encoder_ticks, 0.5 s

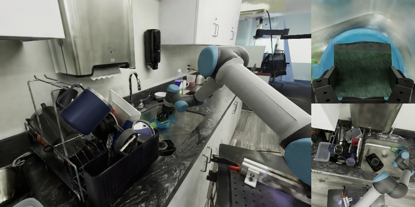R joints -213 -26 70 -157 -85 -12, 798 -330 -84, 36 -14 -92, -34 -94 0, 63. Camera 242 564 432, 54 -77 -35, -82 -57 -1
-372,1753,2847,264,1079,1915,63

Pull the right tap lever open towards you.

-370,1755,2845,265,1078,1917,82
